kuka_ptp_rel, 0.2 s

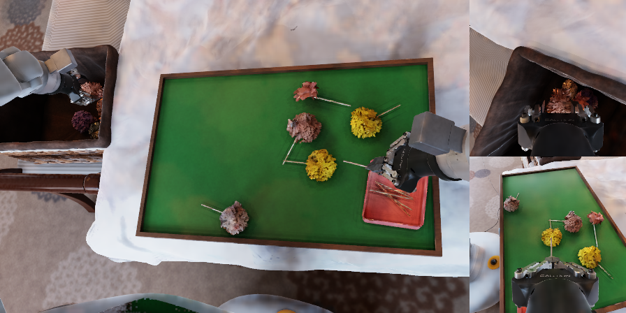R joints -116 -38 49 108 63 3 -30, 386 -161 163, 4 58 -81, 100 -8 0, 1. L joints 144 46 -35 -56 -83 0 20, 531 606 6, 29 13 -95, -73 -61 -31, 51. Camera 177 -186 914, 23 34 -91, 23 -93 -28

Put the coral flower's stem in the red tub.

R: PTP_REL {A1 0.40, A2 1.35, A3 -1.90, A4 0.14, A5 -2.31, A6 0.56, A7 0.20}
R: GRIP(0.0)
L: PTP_REL {A1 4.98, A2 0.39, A3 -1.89, A4 3.48, A5 -1.13, A6 -2.12, A7 -0.39}
L: GRIP(10.2)
